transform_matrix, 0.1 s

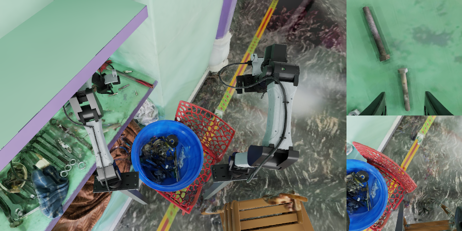R 269 -326 306, 48 0 -88, -2 -100 -2, 98. L 500 325 54, 13 -32 -94, -98 -19 -7, 37. Camera -194 15 946, 49 -3 -87, -8 -100 -1
right matrix: 0.877 -0.023 0.480 0.269 -0.027 -1.000 0.002 -0.326 0.480 -0.015 -0.877 0.306; gripper: 0.098
left matrix: 0.150 -0.980 0.132 0.500 -0.929 -0.186 -0.321 0.325 0.339 -0.074 -0.938 0.054; gripper: 0.037

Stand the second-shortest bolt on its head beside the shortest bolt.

right matrix: 0.876 -0.023 0.481 0.269 -0.027 -1.000 0.002 -0.326 0.481 -0.015 -0.877 0.306
left matrix: 0.194 -0.966 0.171 0.501 -0.840 -0.254 -0.479 0.339 0.507 -0.051 -0.861 0.061; gripper: 0.038
